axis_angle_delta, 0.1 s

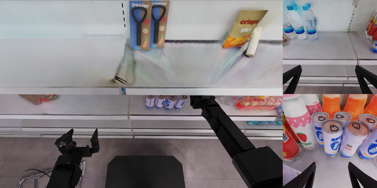R 576 -280 108, 88 9 -47, 10 -99 1, 59. L 347 265 187, 94 1 -35, 1 -100 -1, 99. Base. Camera 218 23 717, 51 0 -86, 0 -100 0

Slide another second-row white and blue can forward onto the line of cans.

right position: 0.2 0.2 0.2; rotation: 0.60 -0.80 0.03 0.3
left position: 0.0 0.0 0.0; rotation: 0.62 0.77 -0.14 0.1
base: 0.0 0.0 0.0
